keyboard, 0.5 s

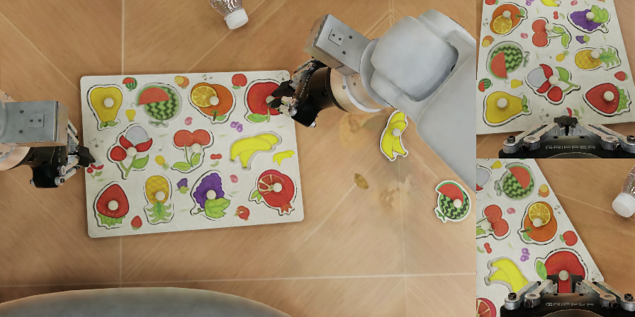R 202 823 216, -28 95 12, 40 1 91, 14. L -43 828 123, 43 90 1, 1 0 -100, 0. Camera 846, 18 97 15, 98 -18 0

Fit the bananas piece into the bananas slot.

R> r3 s1 z12
